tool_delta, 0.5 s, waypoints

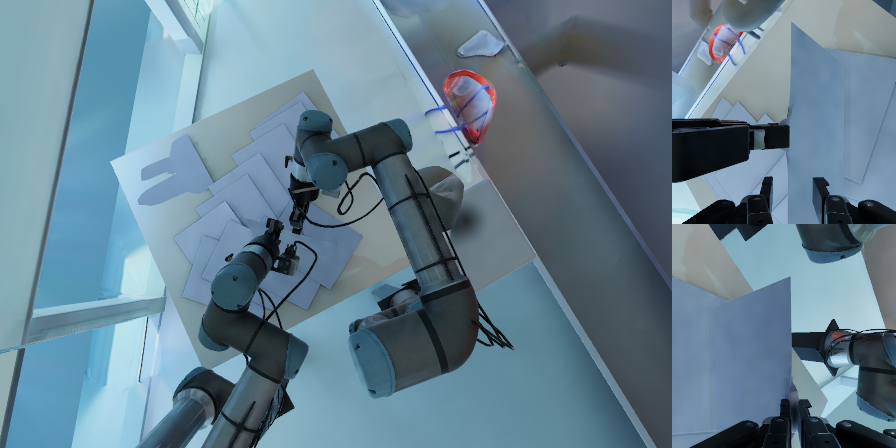R -104 995 108, -20 71 -68, -20 -71 -68, 9. L -154 967 89, 12 91 40, -25 42 -87, 37. Camera 1286, 0 99 12, 100 0 0

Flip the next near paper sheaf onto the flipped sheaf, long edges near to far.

R500500500500500500491 L499495559500500500463
